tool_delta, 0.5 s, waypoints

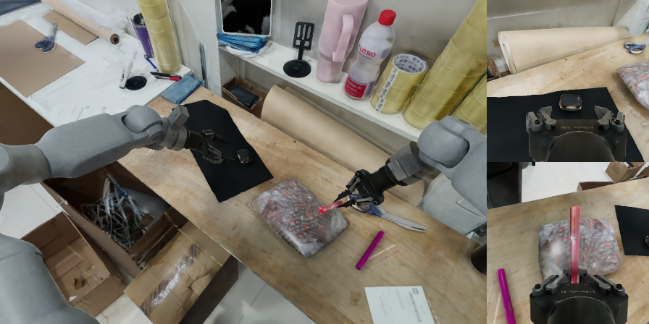R 250 697 342, -51 86 -1, -43 -24 87, 13. L -40 743 551, 74 64 21, 32 -7 -95, 80. Camera 805, 0 82 57, 100 0 0

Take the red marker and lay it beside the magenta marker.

R420389447512444471487 L494497505501500500501
